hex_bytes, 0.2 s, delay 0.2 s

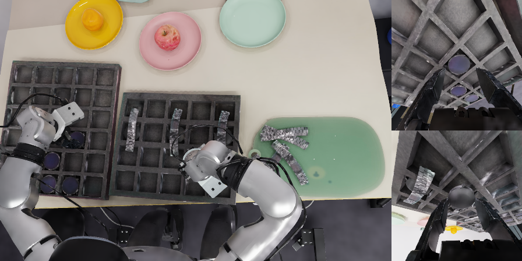R -129 796 112, -19 96 21, -76 -1 -64, 48. L -477 807 181, 1 100 -2, 65 -2 -76, 58. Camera 867, -15 96 22, 99 16 0

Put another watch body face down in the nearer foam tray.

8038087FA8008008008C48007FF7FB8008008004A4
